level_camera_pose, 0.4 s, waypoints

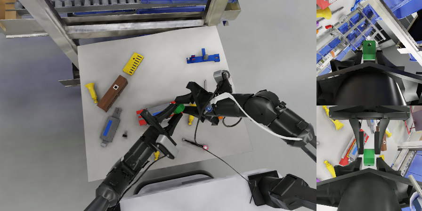R 79 578 165, -69 70 21, -55 -68 49, 32. L 53 584 145, 64 4 76, -54 -68 49, 24. Camera 750, 1 96 27, 100 -1 0
R520644291431570521445432549032 L513646286564504576446432549024

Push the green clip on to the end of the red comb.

R523641290431570521446432549062 L508647292557510582435445552000
